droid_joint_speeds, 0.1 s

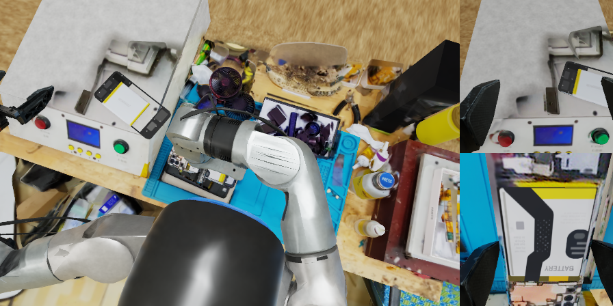R joints -115 9 86 27 -68 -79 7, 169 90 71, 0 -5 -100, -100 2 0, 72. L joints 58 66 106 -14 -65 70 -47, 163 385 268, 85 0 -53, 0 -100 0, 82. Camera 88 7 702, 18 6 -98, 34 -94 0

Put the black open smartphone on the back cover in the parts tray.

[0.10, 0.14, 0.04, 0.01, 0.33, 0.09, 0.49, 0.29, 0.00, 0.00, 0.00, 0.00, 0.00, 0.00, 0.00, 0.00]
